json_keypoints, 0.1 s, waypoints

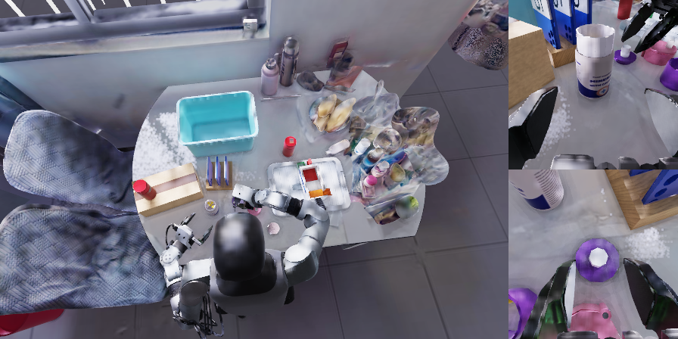R 272 18 37, 23 60 -77, 93 -37 -1, 42. L 193 165 56, 75 -62 -22, -64 -77 1, 78. Camera -21 -20 1068, 37 -2 -93, -8 -100 -1
{"right": {"points": [243.7, -53.7, 128.9, 243.2, 29.3, 37.0, 300.3, 6.4, 36.5]}, "left": {"points": [102.9, 240.1, 83.0, 161.6, 127.6, 56.7, 224.1, 202.8, 56.1]}}

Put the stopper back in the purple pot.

{"right": {"points": [244.0, -50.8, 126.9, 243.0, 32.0, 34.6, 300.6, 9.1, 34.4]}, "left": {"points": [102.3, 240.7, 83.0, 161.2, 128.3, 56.9, 223.4, 203.5, 56.1]}}
